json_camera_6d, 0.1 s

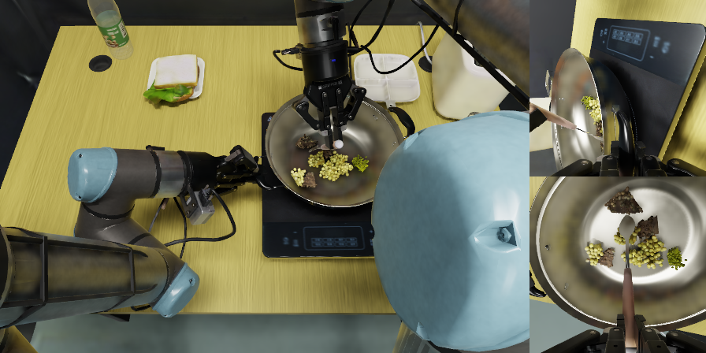R 125 -66 675, 18 88 43, 95 -27 14, 13. L -15 -6 716, 75 -1 66, -53 58 62, 19. Camera 758, 0 -47 -88
{"right": {"position": [0.125, -0.066, 0.675], "rotation": [-0.242, -0.382, 0.892, 0.953, -0.268, 0.143], "gripper": 0.013}, "left": {"position": [-0.015, -0.006, 0.716], "rotation": [0.388, 0.813, -0.433, -0.531, 0.582, 0.616], "gripper": 0.019}}

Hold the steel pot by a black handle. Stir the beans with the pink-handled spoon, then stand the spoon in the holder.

{"right": {"position": [0.144, -0.081, 0.682], "rotation": [-0.242, -0.382, 0.892, 0.953, -0.268, 0.144], "gripper": 0.000}, "left": {"position": [-0.015, -0.006, 0.716], "rotation": [0.388, 0.813, -0.435, -0.530, 0.583, 0.616], "gripper": 0.000}}
